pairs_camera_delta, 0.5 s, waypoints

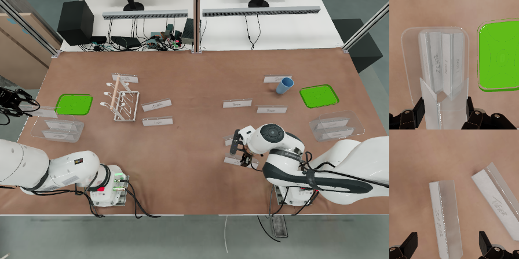R 266 134 821, 2 35 94, 32 -89 32, 88. L -869 -103 809, 19 39 90, 11 -92 38, 61. Camera 936, -1 -35 -94

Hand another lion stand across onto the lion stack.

R: position x=-1 y=+12 z=+5 rotation rx=-0.5 ry=-2.5 rz=-5.2 grip=+1 | L: position x=-39 y=+38 z=+70 rotation rx=+1.8 ry=+0.2 rz=-0.3 grip=-41
